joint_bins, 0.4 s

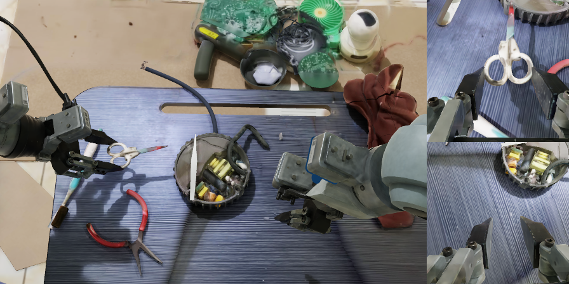R joints 61 54 -117 113 85 -19 -12, 439 -68 114, 19 41 -89, 97 -24 10, 30. L joints -10 -33 67 -75 -50 6 48, 548 194 41, 20 -68 -71, -96 -28 0, 45. Camera 112 18 929, 47 2 -88, 4 -100 0

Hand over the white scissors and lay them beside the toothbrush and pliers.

128 128 128 128 128 128 127 78 134 126 128 134 127 124 123 0
